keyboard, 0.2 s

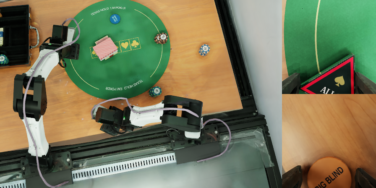R -136 1404 246, -42 90 13, 36 3 93, 57. L -310 1401 565, 6 92 39, 99 0 -15, 59. Camera 1417, 0 97 25, 100 0 0

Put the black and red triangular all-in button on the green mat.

R> s1 x21 L> r4 z23
